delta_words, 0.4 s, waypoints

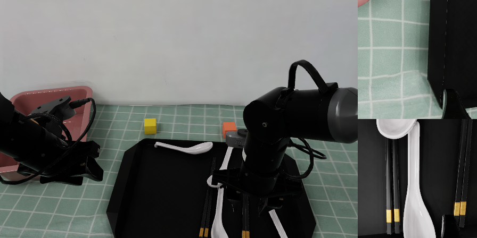R 126 443 259, 1 100 0, 98 -1 -20, 40. L -168 382 285, 37 90 22, 93 -37 -3, 36. Camera 529, -1 66 75, 100 1 0

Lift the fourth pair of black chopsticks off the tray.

R right 16 down 66 away 46 ccw 1 close 7 L right 0 tipaway 0
